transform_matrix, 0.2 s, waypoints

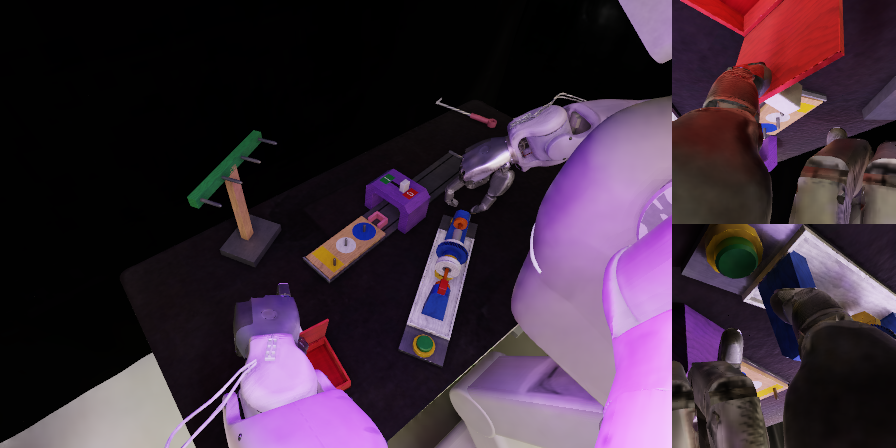R 348 -82 77, -5 18 -98, -95 -31 -1, 31, tips -57 -74 197, -51 -110 196, -28 -77 100, -9 -79 93, 10 -87 83. L 340 407 127, 32 -14 -94, 93 -14 34, 59, tips -58 62 199, -56 132 200, -23 75 103, -3 77 97, 16 85 87. Camera 59 525 703, 52 -42 -75, -63 -78 -1
right matrix: 0.311 -0.949 -0.050 0.348 -0.933 -0.315 0.175 -0.082 -0.182 -0.008 -0.983 0.077; gripper: 0.031; thumb: -0.057 -0.074 0.197; index: -0.051 -0.110 0.196; middle: -0.028 -0.077 0.100; ring: -0.009 -0.079 0.093; little: 0.010 -0.087 0.083
left matrix: 0.183 0.930 0.319 0.340 0.980 -0.145 -0.139 0.407 -0.083 0.338 -0.937 0.127; gripper: 0.059; thumb: -0.058 0.062 0.199; index: -0.056 0.132 0.200; middle: -0.023 0.075 0.103; ring: -0.003 0.077 0.097; little: 0.016 0.085 0.087

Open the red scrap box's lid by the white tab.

right matrix: 0.310 -0.949 -0.052 0.348 -0.934 -0.314 0.170 -0.082 -0.178 -0.004 -0.984 0.077; gripper: 0.034; thumb: -0.056 -0.075 0.197; index: -0.050 -0.109 0.196
left matrix: 0.183 0.929 0.322 0.362 0.980 -0.145 -0.137 0.404 -0.080 0.340 -0.937 0.130; gripper: 0.061; thumb: -0.057 0.063 0.199
